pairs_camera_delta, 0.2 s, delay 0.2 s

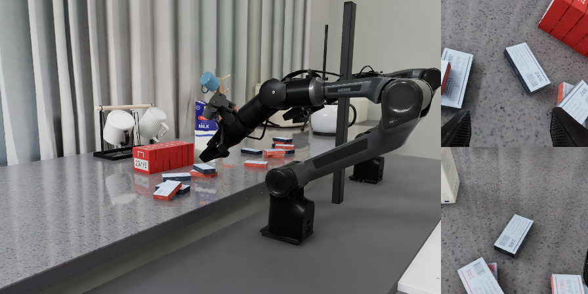R 243 -113 1305, -85 40 33, 30 -14 94, 100. L -28 7 894, -69 53 50, 26 -46 85, 61. Camera 261, 1 -98 -17

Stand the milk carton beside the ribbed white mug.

R: position x=-126 y=-16 z=-72 rotation rx=+2.4 ry=-1.7 rz=+0.2 | L: position x=-50 y=+16 z=-32 rotation rx=-5.3 ry=-26.3 rz=-29.7 grip=-1
